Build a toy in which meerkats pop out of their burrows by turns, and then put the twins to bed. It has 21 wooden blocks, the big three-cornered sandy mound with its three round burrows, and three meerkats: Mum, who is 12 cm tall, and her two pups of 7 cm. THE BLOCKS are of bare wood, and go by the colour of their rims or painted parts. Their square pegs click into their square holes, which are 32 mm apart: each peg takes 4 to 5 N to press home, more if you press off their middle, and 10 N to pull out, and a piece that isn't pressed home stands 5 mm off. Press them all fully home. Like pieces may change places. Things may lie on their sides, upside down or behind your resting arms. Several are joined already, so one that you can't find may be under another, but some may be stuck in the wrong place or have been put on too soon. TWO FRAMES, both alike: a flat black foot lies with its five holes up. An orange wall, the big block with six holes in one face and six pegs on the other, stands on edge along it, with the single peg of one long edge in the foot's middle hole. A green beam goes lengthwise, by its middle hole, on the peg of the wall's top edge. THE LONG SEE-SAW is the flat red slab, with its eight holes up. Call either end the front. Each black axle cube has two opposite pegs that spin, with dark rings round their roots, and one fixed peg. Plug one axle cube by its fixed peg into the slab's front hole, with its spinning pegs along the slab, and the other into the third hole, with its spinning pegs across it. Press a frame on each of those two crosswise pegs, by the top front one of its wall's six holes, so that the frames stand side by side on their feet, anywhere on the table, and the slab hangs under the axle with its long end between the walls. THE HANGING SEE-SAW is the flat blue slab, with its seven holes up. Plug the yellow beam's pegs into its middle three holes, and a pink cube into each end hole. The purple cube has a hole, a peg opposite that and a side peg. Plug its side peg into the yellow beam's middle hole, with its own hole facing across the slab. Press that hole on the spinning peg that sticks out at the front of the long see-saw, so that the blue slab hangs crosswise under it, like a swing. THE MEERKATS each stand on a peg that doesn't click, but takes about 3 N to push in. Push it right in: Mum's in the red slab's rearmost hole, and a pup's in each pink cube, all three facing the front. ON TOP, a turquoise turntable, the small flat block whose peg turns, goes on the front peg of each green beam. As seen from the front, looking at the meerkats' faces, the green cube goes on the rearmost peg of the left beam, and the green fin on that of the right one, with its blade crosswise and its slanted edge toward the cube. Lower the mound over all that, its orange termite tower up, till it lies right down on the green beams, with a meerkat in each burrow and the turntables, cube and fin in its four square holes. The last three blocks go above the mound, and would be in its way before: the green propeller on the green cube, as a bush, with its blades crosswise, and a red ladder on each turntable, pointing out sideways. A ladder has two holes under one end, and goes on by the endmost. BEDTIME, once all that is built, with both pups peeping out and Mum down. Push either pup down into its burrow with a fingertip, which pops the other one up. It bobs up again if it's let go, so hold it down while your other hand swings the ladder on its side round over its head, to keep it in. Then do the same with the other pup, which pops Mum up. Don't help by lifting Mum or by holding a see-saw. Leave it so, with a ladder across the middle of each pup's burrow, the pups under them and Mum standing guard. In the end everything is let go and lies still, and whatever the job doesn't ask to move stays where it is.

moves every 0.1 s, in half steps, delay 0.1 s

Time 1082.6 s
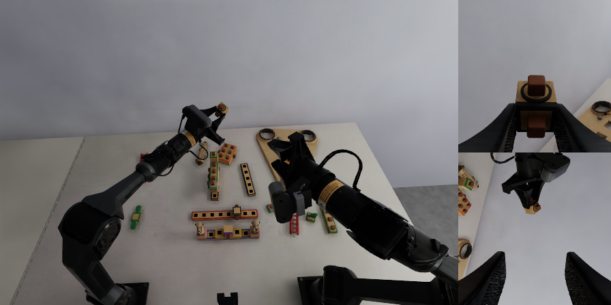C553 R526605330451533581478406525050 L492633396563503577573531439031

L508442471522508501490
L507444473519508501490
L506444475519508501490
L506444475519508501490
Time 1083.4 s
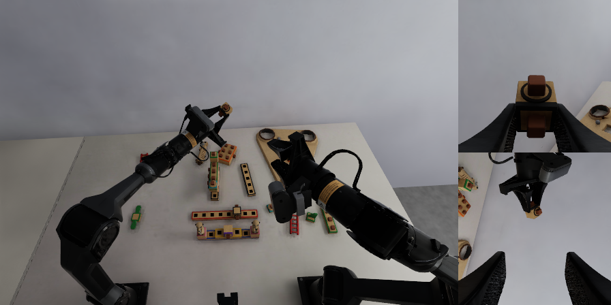C553 R525604330451533581478406525050 L495630392568499574568538438031

L495454487512502497490
L495454487512502497490
L497454488511502495490
L497454488511502495490
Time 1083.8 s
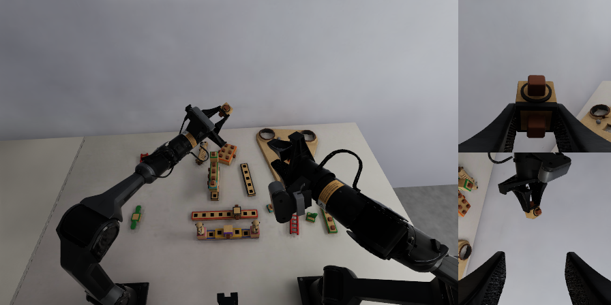C553 R525604330451532581478406525050 L495630392568499573568540438031

L494454488509502494490
L495454489509502494490
L497454488509502494490
L494454488509502494490
L495454489511502495490
L500500500500500500490
hold
L500492497
L498484499
L497478498
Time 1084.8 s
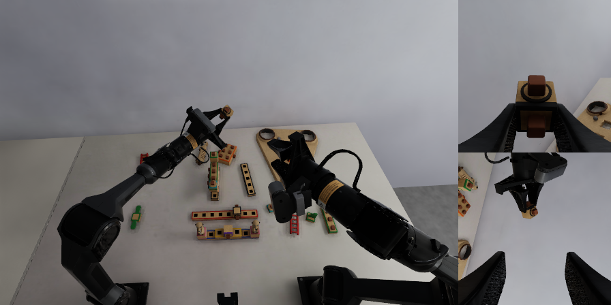C553 R525604330451532581478406525050 L496633392568501573567539437031

L496476499
L496476499
L496476499
L496476499
L496476499
L497470498
L497464498
L497462498
L495460496
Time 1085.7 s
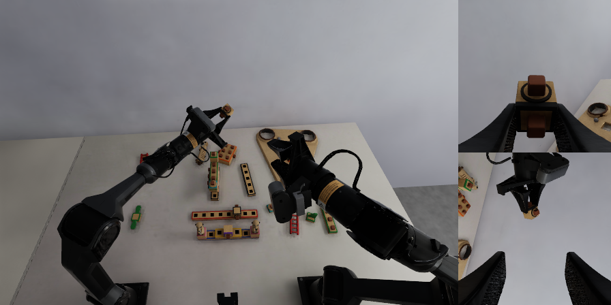C553 R525604330451532581478406525050 L496632392568500573567539437031

L496464495
L496470495
L496474495
L495476494
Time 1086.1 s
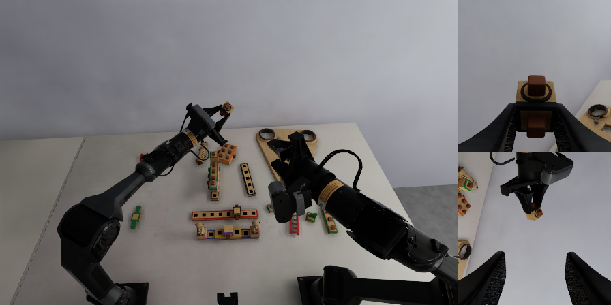C553 R525604330451532581478406525050 L496630392568500573567539437031

L495478494
L496476495
L496478495
L495478496
L495478496
L496478495
L496478495
L496478495
L495478496
L496484495
L498496496500500500490
L500502497
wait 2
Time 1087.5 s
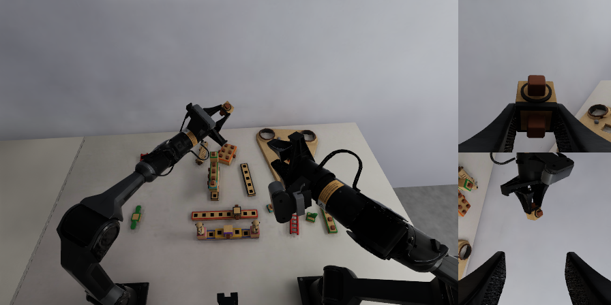C553 R525604330451532581478406525050 L496630392568500573567539437031

L500496497
L500496497
L500496497
L500496497
L500496497
L500496497
L500496497
L500496497
L500496497
L498496499
L500494500
L501494498
L498496499
L498496499
L500496500
L500494500
L500494500
L500494500
L500494500
L500494500
L500494500
L500494500
L500494500
L500494500
L498494499
L500496500
L500494500
L500496500
L500496500
R490514500494498495500 L498488479506504505490
R480528503487494491500 L495482459514510508490
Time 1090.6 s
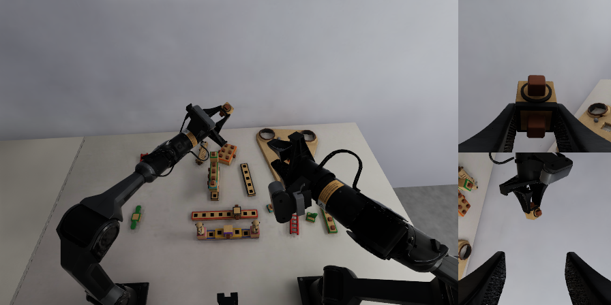C553 R525604330451532581478406525050 L496630392568501573567539437031

R468542504478490486500 L493478434521514512490
R453550503471484486500 L494478419527518514490
R454542502474484489500 L493484431522516514490
R453534503475482494500 L491488430523516512490
